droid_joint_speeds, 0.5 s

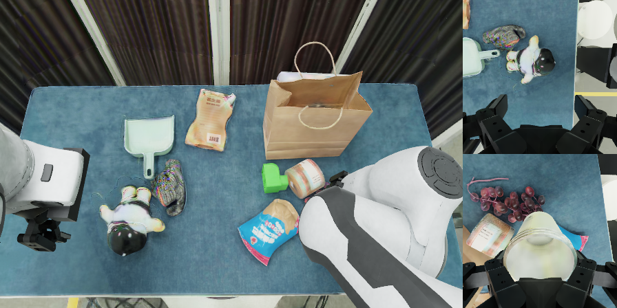R joints 9 -18 -7 -162 20 147 51, 371 -205 164, 6 22 -97, -94 34 2, 68. L joints 0 -41 -1 -154 0 113 45, 330 248 316, 0 0 -100, -100 0 0, 85. Camera 213 -29 866, 38 2 -93, 3 -100 -1

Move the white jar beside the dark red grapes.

[0.02, 0.38, -0.50, -0.09, 0.07, 0.24, -1.14, 0.20, 0.00, 0.00, 0.00, 0.00, 0.00, 0.00, 0.00, 0.00]
